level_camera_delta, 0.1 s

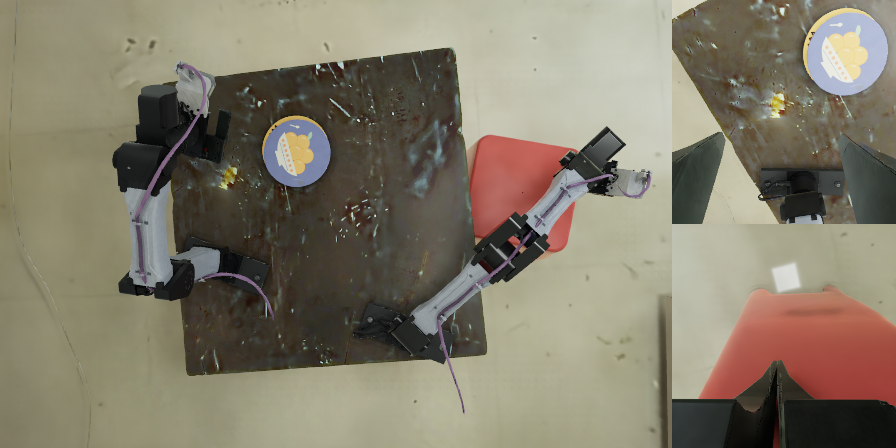R 405 1652 135, 51 85 -15, -24 -3 -97, 0. L -412 1249 208, 17 87 46, 94 0 -34, 87. Camera 1559, -12 99 2, 99 12 0

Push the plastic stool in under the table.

R461512534502497506500 L500500500
